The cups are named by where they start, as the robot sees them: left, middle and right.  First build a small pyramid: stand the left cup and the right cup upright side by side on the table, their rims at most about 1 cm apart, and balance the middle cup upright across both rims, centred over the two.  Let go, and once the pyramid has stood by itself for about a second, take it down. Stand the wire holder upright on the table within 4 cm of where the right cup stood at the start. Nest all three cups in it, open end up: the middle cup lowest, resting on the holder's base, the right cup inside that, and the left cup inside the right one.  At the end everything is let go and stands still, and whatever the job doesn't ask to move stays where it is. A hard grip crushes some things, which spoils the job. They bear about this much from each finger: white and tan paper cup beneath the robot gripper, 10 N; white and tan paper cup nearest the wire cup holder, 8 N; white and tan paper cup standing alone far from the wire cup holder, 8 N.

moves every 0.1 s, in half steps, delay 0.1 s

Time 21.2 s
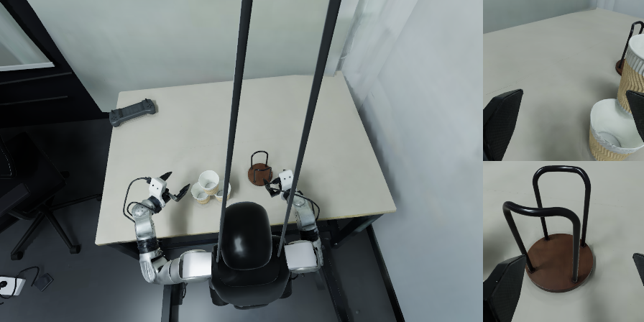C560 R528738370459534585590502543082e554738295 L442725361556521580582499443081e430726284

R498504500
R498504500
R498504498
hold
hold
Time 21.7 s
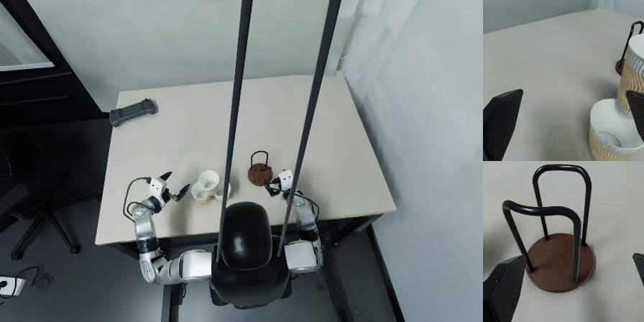C560 R528738371459534585590501543082e554738295 L442725361556521580582499443081e430726284

hold
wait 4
R495504512500500500460
R490508525500500500460
R485514535498500500471
R483516537498502500490
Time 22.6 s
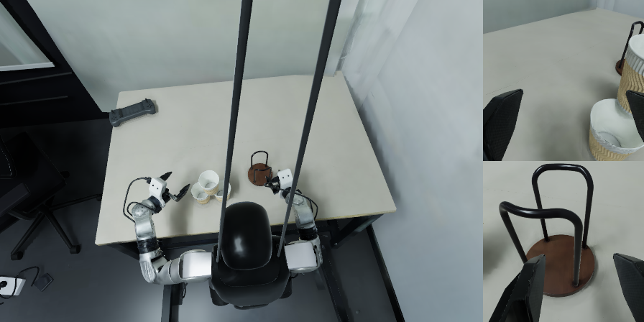C560 R527739373459534585590501543047e553738297 L442725361556521580582499443081e430726284

R485516531
R488514527
R492510519
R493504515
R493500509
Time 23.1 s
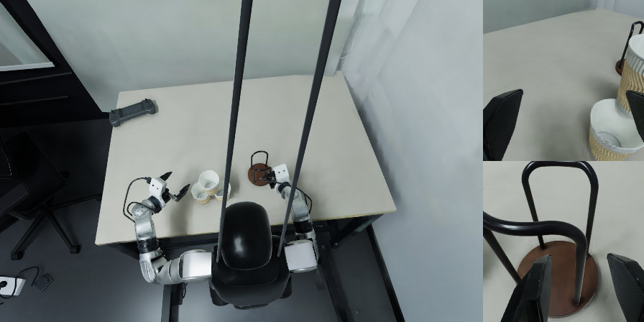C560 R524742379460535585591501542041e551737302 L442725361556521580582499443081e430726284

R494498505
R496498504
R498496502
R498496502
R498496502
